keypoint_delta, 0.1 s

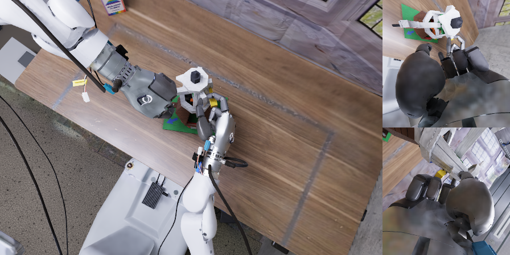R 38 668 243, -48 17 86, -87 1 -49, 12, tips -32 -156 234, -32 -174 235, -13 -152 139, 9 -147 136, 26 -157 126. L -73 602 214, 27 89 37, 81 0 -58, 25, tips -35 141 237, -34 174 237, -12 143 142, 9 141 144, 23 151 131. Camera 956, 0 97 23, 100 0 0

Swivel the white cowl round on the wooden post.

R521500513463502478486502486 L500500500504500497496500502t500501500i500499500m500500500
